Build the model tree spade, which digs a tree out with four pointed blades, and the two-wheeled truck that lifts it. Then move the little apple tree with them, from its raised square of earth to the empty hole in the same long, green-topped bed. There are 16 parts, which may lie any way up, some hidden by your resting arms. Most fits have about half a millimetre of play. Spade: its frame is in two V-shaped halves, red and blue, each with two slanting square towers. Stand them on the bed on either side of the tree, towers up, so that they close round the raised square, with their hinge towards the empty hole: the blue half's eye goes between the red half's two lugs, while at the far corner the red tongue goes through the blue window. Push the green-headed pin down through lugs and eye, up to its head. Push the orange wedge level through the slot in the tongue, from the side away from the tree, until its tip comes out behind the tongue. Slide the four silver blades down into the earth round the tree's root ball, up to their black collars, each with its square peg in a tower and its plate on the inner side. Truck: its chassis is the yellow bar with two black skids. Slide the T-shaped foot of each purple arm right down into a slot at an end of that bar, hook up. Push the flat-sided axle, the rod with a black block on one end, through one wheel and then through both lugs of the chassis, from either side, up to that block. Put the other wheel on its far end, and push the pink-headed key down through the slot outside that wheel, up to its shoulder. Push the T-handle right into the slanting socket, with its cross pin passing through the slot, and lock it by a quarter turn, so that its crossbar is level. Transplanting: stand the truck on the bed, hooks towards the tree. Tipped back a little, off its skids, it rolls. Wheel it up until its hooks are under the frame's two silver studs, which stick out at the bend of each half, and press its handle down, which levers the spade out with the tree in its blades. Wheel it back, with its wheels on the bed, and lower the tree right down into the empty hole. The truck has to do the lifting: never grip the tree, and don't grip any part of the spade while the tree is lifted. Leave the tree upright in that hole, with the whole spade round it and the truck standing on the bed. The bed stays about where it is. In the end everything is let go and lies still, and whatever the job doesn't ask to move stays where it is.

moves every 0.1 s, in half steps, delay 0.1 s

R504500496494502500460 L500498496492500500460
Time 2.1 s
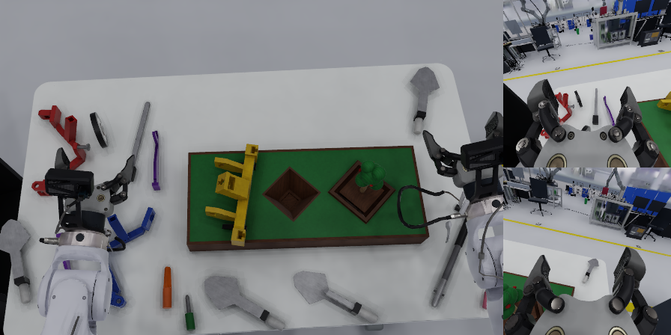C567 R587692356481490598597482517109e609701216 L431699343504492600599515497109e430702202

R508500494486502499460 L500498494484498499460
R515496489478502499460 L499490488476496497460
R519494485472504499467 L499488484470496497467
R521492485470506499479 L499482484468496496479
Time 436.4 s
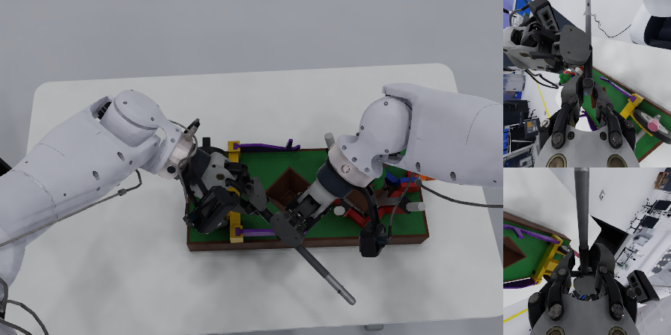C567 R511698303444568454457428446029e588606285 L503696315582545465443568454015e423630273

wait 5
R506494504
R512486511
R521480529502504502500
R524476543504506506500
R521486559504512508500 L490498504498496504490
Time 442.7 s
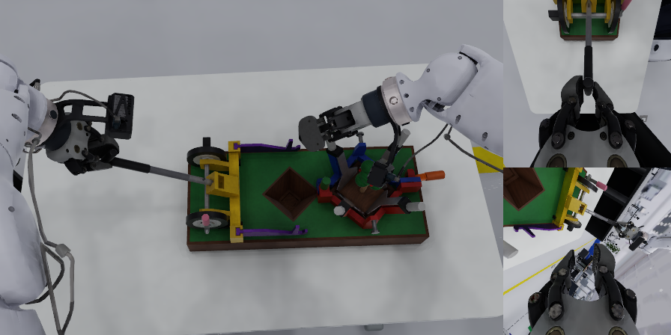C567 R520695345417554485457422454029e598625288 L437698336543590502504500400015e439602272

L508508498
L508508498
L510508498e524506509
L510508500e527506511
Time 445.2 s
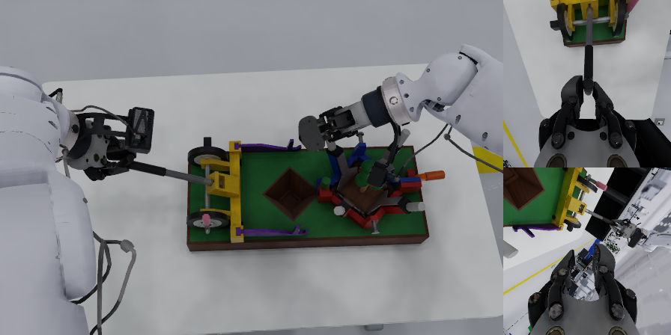C567 R520695345417554485457422454029e598625288 L443703337542590510495513401015e450602274

L504498498530520499490
L504500498530520499490
L504498498530522499490
L504498498530522499490
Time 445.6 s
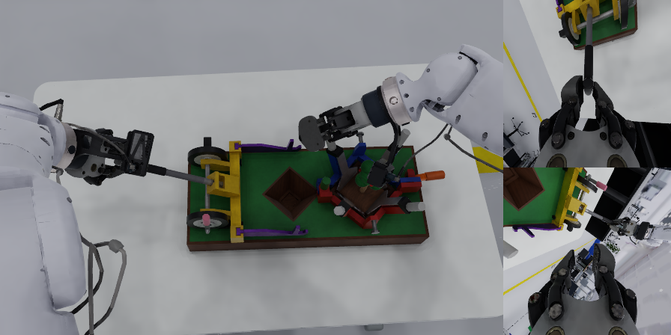C567 R520695345417554485457422454029e598625288 L444702338544586524479536409015e449597271

L502500498528520501490e475486487
L502500498528520501490e473490487
L504498498530520499490
L504498498530520499490
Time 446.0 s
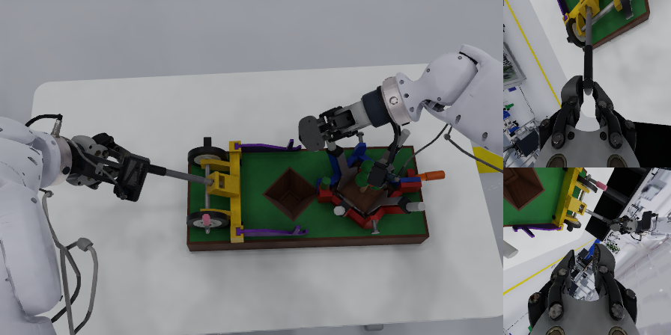C567 R520695345417554485457422454029e598625288 L444702338548580535465555424015e445596269

L504500498530522499490
L502500498530522501490
L502500498530520501490
L502502498530520499490
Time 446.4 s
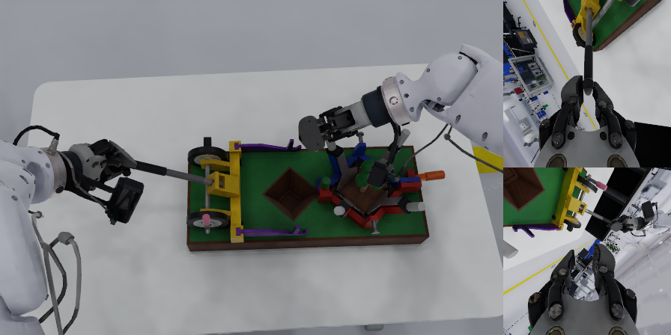C567 R520695345417554485457422454029e598625288 L445701338554571545453570446015e442597269

L500502498530520499490
L502502498530520501490
L502502500530520501490e466520500
L500502500528522501490e460522498
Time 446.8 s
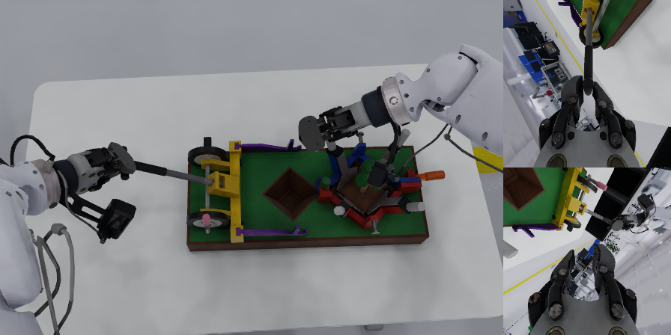C567 R520695345417554485457422454029e598625288 L445700338561560551446579472015e438600270

L502500500530522499490
L504498502532522500490
L506494502518512497490
L508492504506502496490
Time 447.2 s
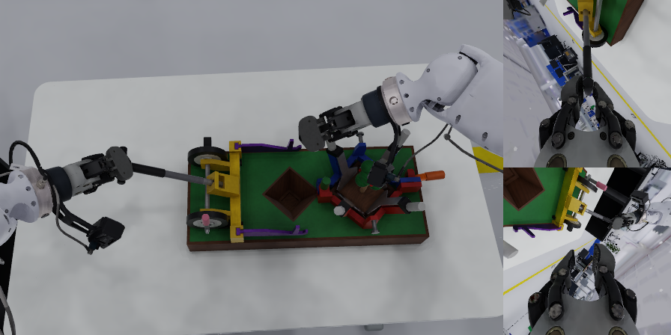C567 R520695345417554485457422454029e598625288 L444701337569551552442582496015e424604266

L506496504
L504496502
L504496502
L504498502
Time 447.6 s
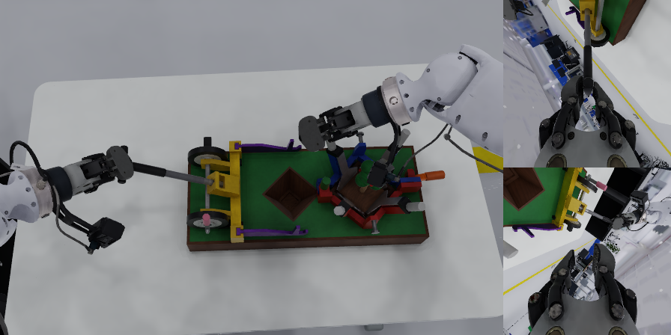C567 R520695345417554485457422454029e598625288 L445701337569550552443582498015e422605265

L504498502
L504498500
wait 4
R506492494494506502500 L498504500500500496490
R515482489488512505500 L496510500500500492490
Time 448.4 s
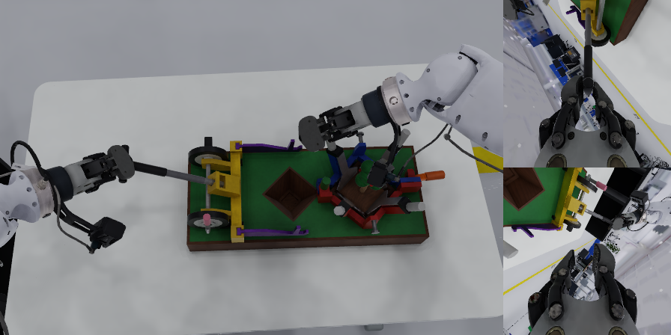C567 R520695345417554486457422455029e599625287 L445700337570549553444582498015e422606265

R527476481483516511500 L490518500501500488490
R535476476477520513500 L488522499501500484490e441552479
R539482472473524513500 L504522500499500488490e451544480
R537486470475524513500 L520516503498500490490
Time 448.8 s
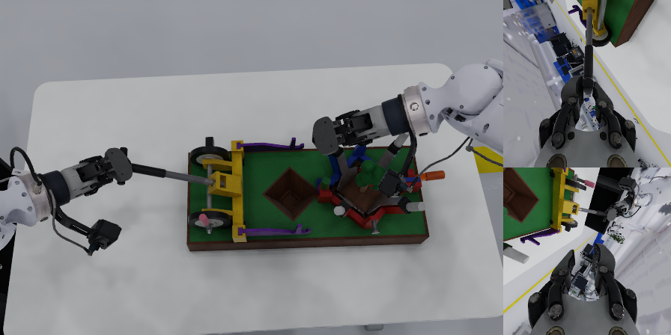C567 R526691341412546490458413473029e609622284 L444703338574542553451587499015e415612263

R539492470475524513500 L540510502
R539494470473524513500 L548508502
R539498472473524513500 L558504501e490502492
R539502472475524513500 L556504499e479506483
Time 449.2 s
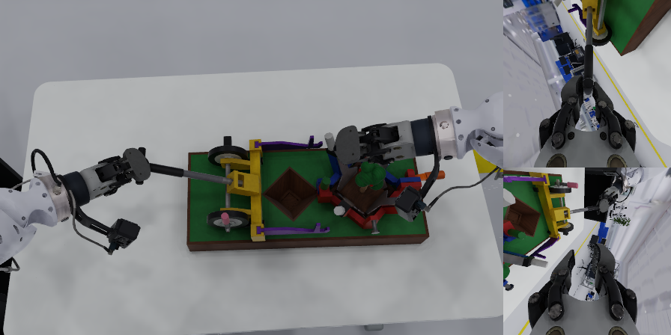C567 R534689335407536498464407497029e620622276 L453705338575540553454589499015e414614263

R539506470475524513500 L552502496
R539508470473522513500 L554502497
R537510472473522515500 L542502498e490506494
R539512472475524515500 L532502498e479512485
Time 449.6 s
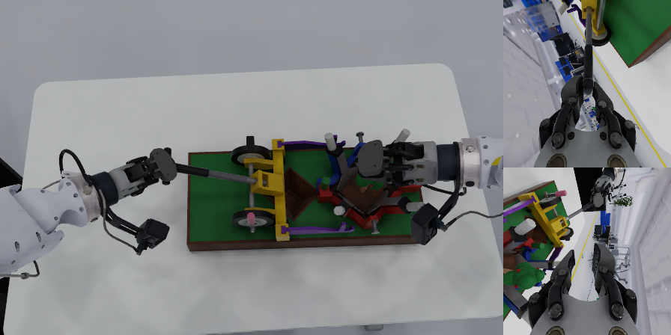C567 R542690329404528508474405520029e630623268 L464705338575540553454589499015e413614263

R539520470473524513500 L514502499
R539522470473524513500e532508459 L504502498
R537524472473524513500 L496504498
R539526470473524513500 L494504498e479514485
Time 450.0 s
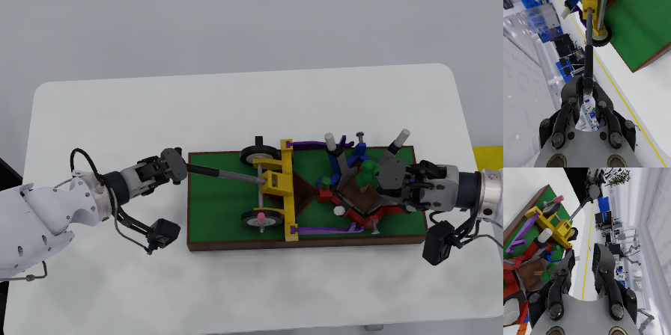C567 R550694324404521521489409541029e638626260 L468704338575539552454589499015e411616261

R539528470473524513500 L494504498e475516483
R539534470473524513500 L496504500
R539538470473524513500 L498504500
R539540470471524513500 L496504500
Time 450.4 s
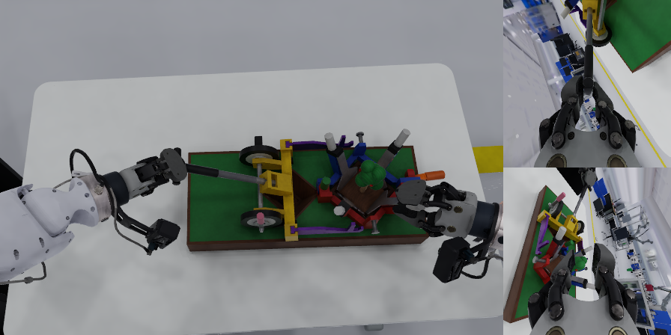C567 R558700318407517534506418557029e643630251 L467704338575539553455589498015e408617259

R539544470471524513500 L496504500
R539546470473526513500 L496502500e481514485
R540550468473524513500 Le481514485
R540552468473524513500
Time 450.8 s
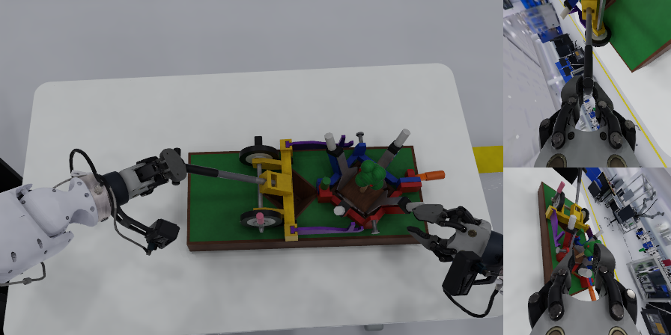C567 R566708313413516546524432569029e647633244 L467705338575540552454589498015e407618258

R523534481484514507500
R517532483488510505500
R521532487486512507500
R521538483486512505500
